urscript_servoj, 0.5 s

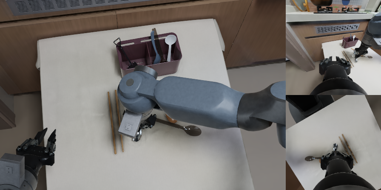R joints -10 83 -63 59 -34 2 -63, 419 24 29, 0 -1 -100, 46 89 -1, 10. L joints 17 -16 75 -111 -70 -14 -29, 397 264 176, 73 -23 -65, -30 -95 0, 22. Camera 106 60 1154, 34 -5 -94, -14 -99 0
servoj([-0.1683, 1.4440, -1.0960, 1.0354, -0.5949, 0.0353, -1.1071]) # right
rq_move(231) # right
servoj([0.2916, -0.2756, 1.3115, -1.9346, -1.2211, -0.2504, -0.4974]) # left
rq_move(201) # left

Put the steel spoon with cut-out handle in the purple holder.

servoj([-0.1326, 1.3987, -1.0720, 1.1466, -0.5730, 0.0008, -1.1638]) # right
rq_move(255) # right
rq_move(202) # left
